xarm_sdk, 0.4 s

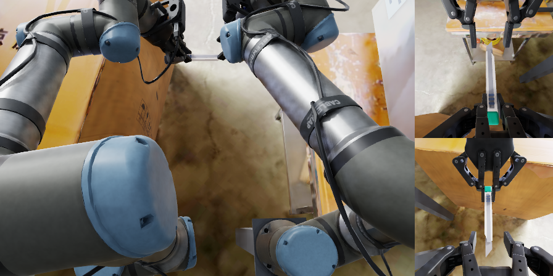R 537 -58 300, 0 50 -87, 100 0 0, 52. L 536 42 269, 0 -50 -87, -100 0 0, 20. Camera 66 -5 970, 30 -1 -95, -2 -100 1
right.set_servo_cartesian([536.7, -58.3, 300.2, -180.0, -30.1, 90.0])
right.set_gripper_position(505)
left.set_servo_cartesian([535.6, 41.6, 268.5, 179.9, -30.1, -90.0])
left.set_gripper_position(194)

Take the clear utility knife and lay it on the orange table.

right.set_servo_cartesian([536.1, -40.1, 268.4, -179.8, -30.0, 89.9])
right.set_gripper_position(470)
left.set_servo_cartesian([535.6, 41.5, 268.5, 179.9, -30.1, -90.0])
left.set_gripper_position(0)
